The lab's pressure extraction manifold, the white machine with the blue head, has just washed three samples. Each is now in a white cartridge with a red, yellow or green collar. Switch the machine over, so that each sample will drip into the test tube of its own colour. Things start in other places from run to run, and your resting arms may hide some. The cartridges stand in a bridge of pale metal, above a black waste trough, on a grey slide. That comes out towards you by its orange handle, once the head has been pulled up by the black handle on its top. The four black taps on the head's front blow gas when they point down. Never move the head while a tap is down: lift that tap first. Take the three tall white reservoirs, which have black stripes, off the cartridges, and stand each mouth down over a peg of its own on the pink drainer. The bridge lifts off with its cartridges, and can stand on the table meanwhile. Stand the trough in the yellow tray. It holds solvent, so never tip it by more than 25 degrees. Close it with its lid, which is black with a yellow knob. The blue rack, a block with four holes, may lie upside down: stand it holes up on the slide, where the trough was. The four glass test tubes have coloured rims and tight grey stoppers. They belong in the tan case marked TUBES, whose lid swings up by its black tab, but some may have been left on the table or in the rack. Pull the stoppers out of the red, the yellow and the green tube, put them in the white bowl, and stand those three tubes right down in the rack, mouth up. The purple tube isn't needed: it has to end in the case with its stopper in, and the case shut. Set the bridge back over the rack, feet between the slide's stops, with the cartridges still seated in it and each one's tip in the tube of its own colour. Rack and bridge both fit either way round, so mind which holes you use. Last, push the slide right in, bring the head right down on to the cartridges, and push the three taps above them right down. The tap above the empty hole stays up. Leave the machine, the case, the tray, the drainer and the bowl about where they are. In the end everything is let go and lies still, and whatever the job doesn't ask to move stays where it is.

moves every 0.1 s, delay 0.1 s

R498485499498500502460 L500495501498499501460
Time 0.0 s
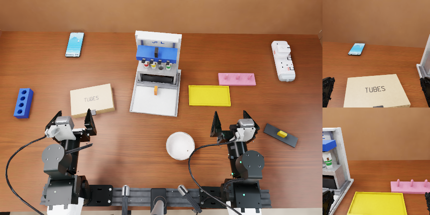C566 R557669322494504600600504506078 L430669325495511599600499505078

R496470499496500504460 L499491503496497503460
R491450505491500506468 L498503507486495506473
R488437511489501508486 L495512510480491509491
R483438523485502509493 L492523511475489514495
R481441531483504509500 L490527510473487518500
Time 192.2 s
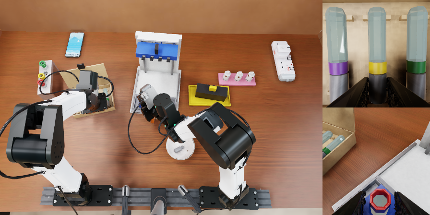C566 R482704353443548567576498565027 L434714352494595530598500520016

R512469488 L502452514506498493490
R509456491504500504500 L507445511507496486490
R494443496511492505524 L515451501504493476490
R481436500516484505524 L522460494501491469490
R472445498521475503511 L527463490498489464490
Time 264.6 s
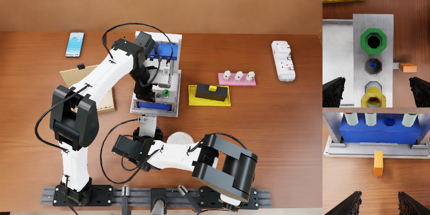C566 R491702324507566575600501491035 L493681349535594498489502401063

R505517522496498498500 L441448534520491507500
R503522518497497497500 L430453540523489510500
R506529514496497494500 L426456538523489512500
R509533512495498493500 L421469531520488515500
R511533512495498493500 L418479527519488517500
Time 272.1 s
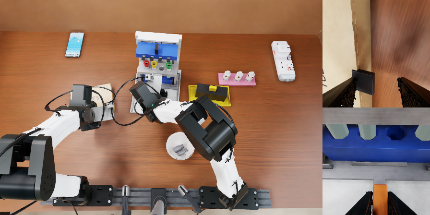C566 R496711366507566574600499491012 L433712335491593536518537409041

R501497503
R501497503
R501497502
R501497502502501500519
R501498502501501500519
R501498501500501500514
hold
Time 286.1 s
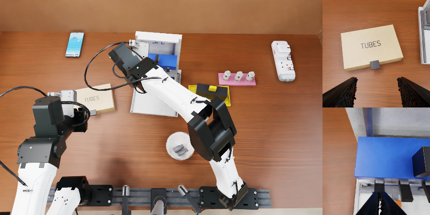C566 R485676371506574567600498493000 L433669327500571570600501499041

R501491504503501501500
R501491504503501501500
R501491504503501501500
R501491504503501501500
R501491503
R501492502
R501493502
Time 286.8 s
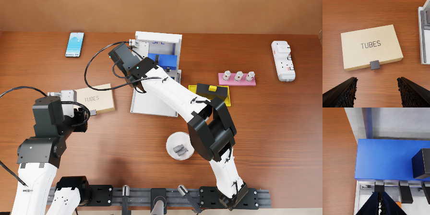C566 R485676372506573568600498492000 L433669327500571570600501499041

R501493502
R501493502
R501493501
R501493501
R501493501
R500493501
R500493501
R500494501
R500493501
R500494501
R500494501
R500494501
R500494501
R500498501500500500500
R500503501
R500508502499500499500
R500513502498501498500
R500519501497501496500
R500523501496500496500
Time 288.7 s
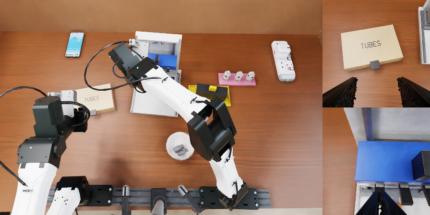C566 R485677372507573568600498492000 L433669327500571570600501499041

R500523501496500496500
R500523500496500496500
R499527500495500496500
R499529500494500496500
R499528500495500496500
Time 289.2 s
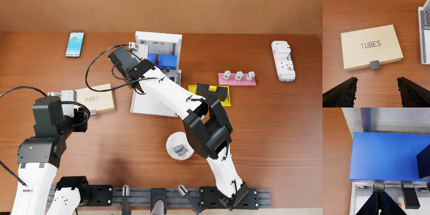C566 R485682373510574566599494491000 L433669327500571570600501499041

R499526500495500496500
R499525499495499497500
R499525499495499497500
R498500498498499502500
R498475498502499506500
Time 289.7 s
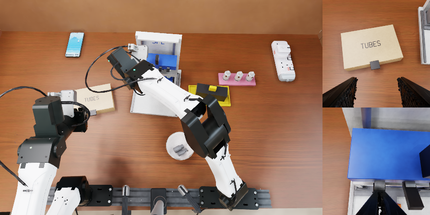C566 R485682373511574567599493491000 L433669327500571570600501499041

R500459497505498508500
R502442496507498511500
R516449497506498510500
R529467499502497507500
R529490499499497503500
R521503499498496501500
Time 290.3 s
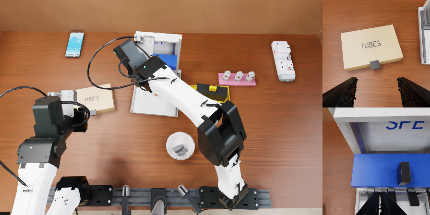C566 R492668373505569572599503490000 L433669327500571570600501499041

R505517496496497498500
R496526494495498496500
R495520495496499497500
R496519496496499497500
R497515497497499497500
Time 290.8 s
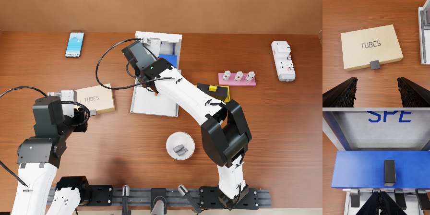C566 R493673373506571570600501491000 L433669327500571570600501499041

R498512497498500498500
R499511497498500498500
R498511497498499498500
R498511497498499498500
R499511497497499498500
R499511497498500498500
R498511497
R498511497498499498500
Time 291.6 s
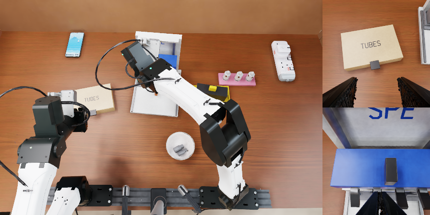C566 R493673373506571571600500491000 L433669327500571570600501499041

R498511497497499498500
R498511497497499498500
R498511497
R498511497
R498511497497499499500
R498511497497499499500
R498511497497499498500
R498511497497499498500
R498511497497499499500
R498511497497499499500
R498511497497499498500
R498511497497499498500
R498511497497499499500
R498511497497499499500
R498516498497499498500
R498521498496499497500
R498526498495499496500
R498530498494499496500
R499530497494499496500
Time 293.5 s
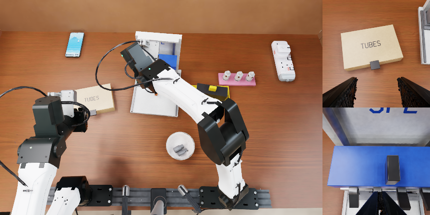C566 R493677373507572569600498491000 L433669327500571570600501499041

R499529497494499496500
R499529497494499496500
R499533497493499495500
R499535496493499495500
R499535496493499495500
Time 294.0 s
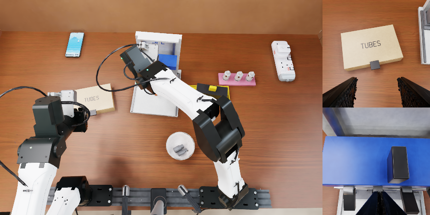C566 R493681373510573567599495491000 L433669327500571570600501499041

R500530496493499496500
R500529496493499496500
R499505496497499500500
R500482496501499504500
R502465495504499507500
R503448494507498509500
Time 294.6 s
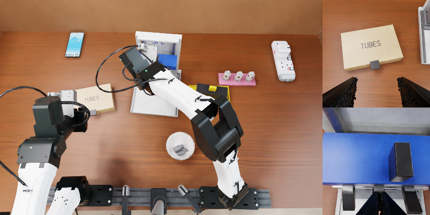C566 R493680373510573568599495491000 L433669327500571570600501499041

R517453494505497508500
R531470495502496506500
R539491496498497502500
R540502496496497499500
R526503495497495499500
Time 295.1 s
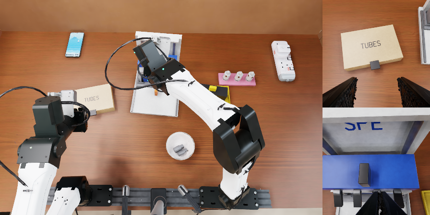C566 R504670371506570571599502489000 L433669327500571570600501499041

R515500495499494501500
R503508496499496500500
R497519496497499498500
R497517496496499498500
R498514498497500498500
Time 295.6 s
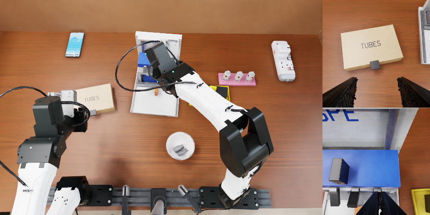C566 R508673371506571571600501491000 L433669327500571570600501499040

R498512497497499498500
R498510497498499498500
R498510497
R498510497
R498510497
R498509497
R498510497
R498510497
R498509497
R498509497
R498509497
R498509497
R498509498
R498509497
R498509497
R498509497
R498509497
R498509498
R498508498
R499507499
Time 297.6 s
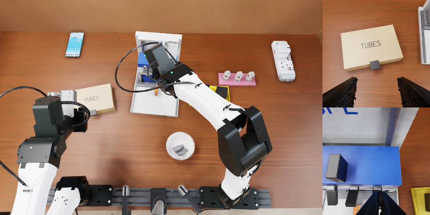C566 R508675371507571570600499491000 L433669327500571570600501499040

R499505499
R499505499
R499504499
R499509499497500499500
R499514499497500498500
R499518500496500498500
R499519500496500498500
R499519499496500498500
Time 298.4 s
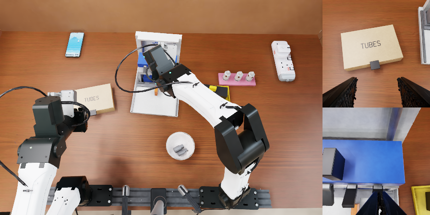C566 R508678371508573568600497491000 L433669327500571570600501499040

R499521499495500497500
R499524498494499497500
R499526498494499497500
R499524498494499497500
R500525498494500497500
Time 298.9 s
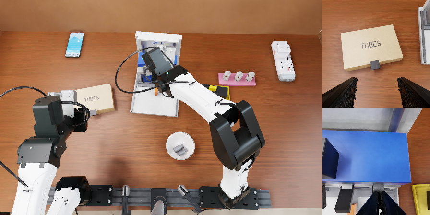C566 R508682371510574567599495491000 L433669327500571570600501499040

R500524498494499498500
R500524498493499498500
R500502497497499501500
R499480497502499505500
R499465493506499507540
R499451488511499509540
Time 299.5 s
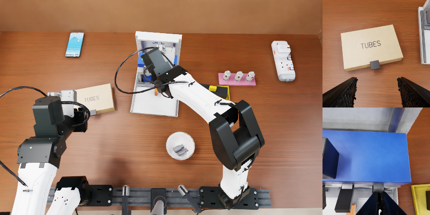C566 R508679370510572568599496491028 L433669327500571570600501499040

R495461472516499508540
R490481457520499505521
R491505445519501500511
R496516443518503497500
R502511451518505497500
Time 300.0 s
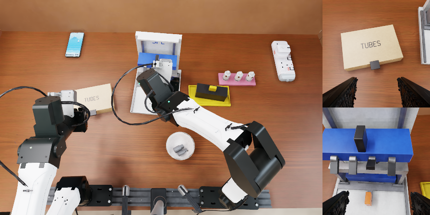C566 R500679352502553585600502496059 L433669327500571570600501499040

R505503459517506498500
R506496472514506499500
R507494480511506500500
R507497491507505499500
R506501496504504498500
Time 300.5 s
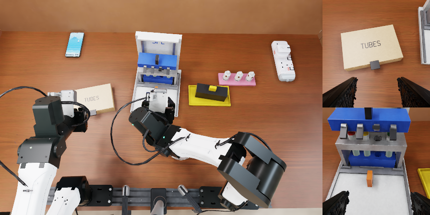C566 R500682341506541591600499493059 L433669327500571570600501499040

R505500500502503499500
R503501500
R502502500
R501502499
R501502499
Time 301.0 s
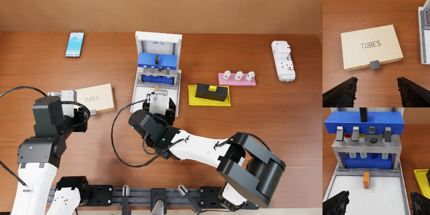C566 R501682341508539592600499491059 L433669327500571570600501499040

R501502499
R501502499
R501502499
hold
hold
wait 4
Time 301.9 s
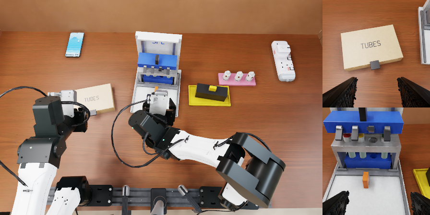C566 R501682341509539592600499491059 L433669327500571570600501499040

hold
hold
hold
hold
hold
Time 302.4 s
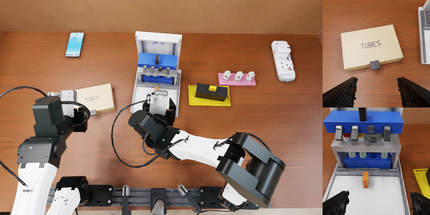C566 R501682341509539592600499491059 L433669327500571570600501499040

done
